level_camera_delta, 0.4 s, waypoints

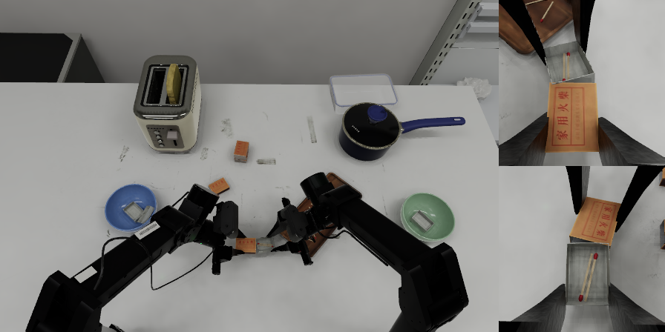R 63 854 270, -73 65 -21, -26 2 96, 34. L -17 841 260, 69 72 -3, -2 -2 -100, 37. Camera 902, 0 87 50, 100 -1 0

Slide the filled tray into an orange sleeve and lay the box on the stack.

R498489498506512477498 L502499498500501499497
